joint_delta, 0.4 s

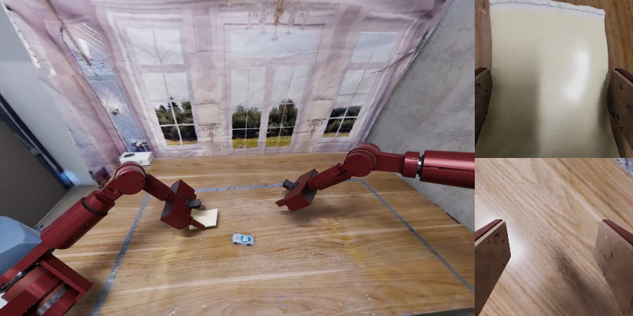R joints 36 73 -32 -71 117 38 -11, 660 -181 89, 32 41 -86, 80 -60 1, 47. L joints 7 85 -45 -73 -67 86 35, 608 121 36, 5 -58 -81, -100 -9 0, 62. Base. Camera 266 -2 569, 80 -1 -60, 1 -100 3

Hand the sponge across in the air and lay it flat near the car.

R505483407514427400729498 L514495502507505488513482 B500500500
